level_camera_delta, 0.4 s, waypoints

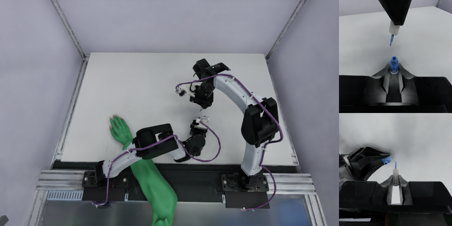R 154 812 503, -22 97 6, 15 -3 99, 15. L 144 907 473, 22 3 97, 97 4 -22, 21. Camera 933, -1 87 49, 100 1 0

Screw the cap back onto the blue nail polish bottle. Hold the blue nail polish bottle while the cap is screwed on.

R494490480495498479485 L503500497500500498479
